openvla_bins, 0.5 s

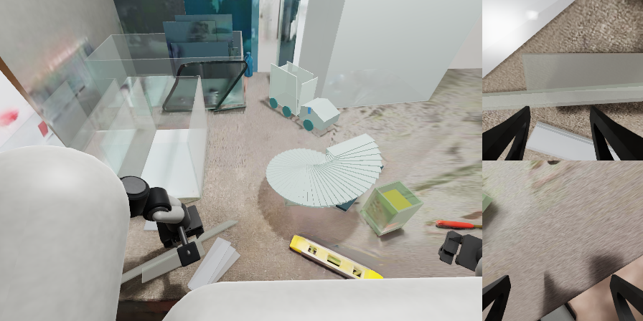R 505 228 535, 24 38 89, 85 37 -39, 89. L -150 214 648, 3 70 71, -91 32 -27, 54. Base. Camera 650, -2 -70 -71

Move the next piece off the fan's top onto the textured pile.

128 128 128 128 128 128 253 148 140 115 130 181 180 157 128 128 128
